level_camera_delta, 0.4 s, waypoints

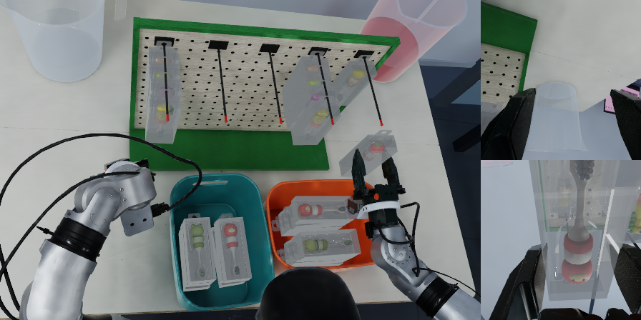R 404 694 352, -12 -9 99, -99 0 -12, 49. L -40 764 298, -20 89 42, -90 -1 -43, 60. Camera 978, 21 89 41, 97 -23 0

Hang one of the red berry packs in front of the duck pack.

R495504582500500501459 L500500500500500500499
